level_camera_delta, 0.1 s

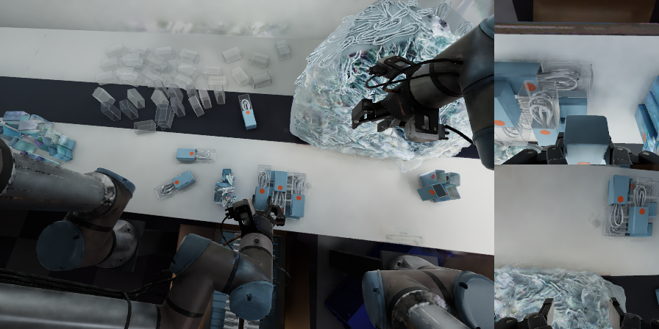R 275 498 261, -12 98 13, -98 -14 11, 62. L 6 655 100, 8 71 70, -99 0 12, 42. Camera 754, -5 95 31, 100 6 0

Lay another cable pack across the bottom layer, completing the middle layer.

R500500500500500500501 L500506499500500500486
